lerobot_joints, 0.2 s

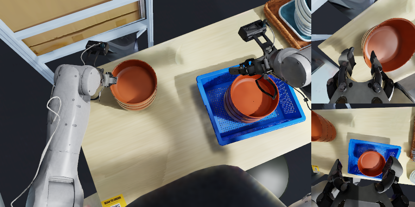R joints -92 -15 102 -117 -11 21 66, 412 -386 268, 47 11 -87, 7 -99 -9, 121. L joints 29 -89 -49 -47 50 -5 -67, 577 30 136, 26 -30 -92, -52 -84 13, 43. Camera 202 1 1062, 24 -10 -97, -37 -93 0
{"right_j1.pos": -92.5, "right_j2.pos": -14.8, "right_j3.pos": 101.7, "right_j4.pos": -116.7, "right_j5.pos": -11.1, "right_j6.pos": 20.5, "right_j7.pos": 66.3, "right_grip.pos": 100, "left_j1.pos": 29.3, "left_j2.pos": -88.9, "left_j3.pos": -49.2, "left_j4.pos": -47.1, "left_j5.pos": 49.9, "left_j6.pos": -4.9, "left_j7.pos": -67.5, "left_grip.pos": 36}

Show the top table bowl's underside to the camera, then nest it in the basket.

{"right_j1.pos": -92.5, "right_j2.pos": -14.8, "right_j3.pos": 101.7, "right_j4.pos": -116.7, "right_j5.pos": -11.1, "right_j6.pos": 20.5, "right_j7.pos": 66.3, "right_grip.pos": 100, "left_j1.pos": 29.0, "left_j2.pos": -89.6, "left_j3.pos": -48.9, "left_j4.pos": -45.2, "left_j5.pos": 50.1, "left_j6.pos": -5.8, "left_j7.pos": -66.4, "left_grip.pos": 35}
